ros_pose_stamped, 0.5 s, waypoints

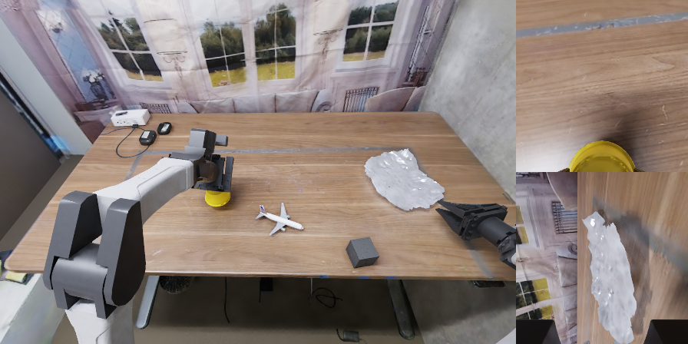R 422 -479 77, 94 17 -31, -30 -8 -95, 22. L 507 156 65, 64 -8 -76, -13 -99 0, 61. Camera 23 15 645, 69 2 -73, 1 -100 -2
right_pose: {position: {x: 0.4218, y: -0.4788, z: 0.0766}, orientation: {x: -0.627, y: 0.512, z: -0.383, w: 0.445}}
right_gripper: {position: 0.0223}
left_pose: {position: {x: 0.5073, y: 0.1564, z: 0.0654}, orientation: {x: 0.937, y: -0.063, z: 0.342, w: 0.021}}
left_gripper: {position: 0.0607}

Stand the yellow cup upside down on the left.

right_pose: {position: {x: 0.4217, y: -0.4787, z: 0.0764}, orientation: {x: -0.627, y: 0.512, z: -0.382, w: 0.445}}
right_gripper: {position: 0.0228}
left_pose: {position: {x: 0.5403, y: 0.1759, z: 0.0509}, orientation: {x: 0.935, y: -0.067, z: 0.346, w: 0.026}}
left_gripper: {position: 0.0201}
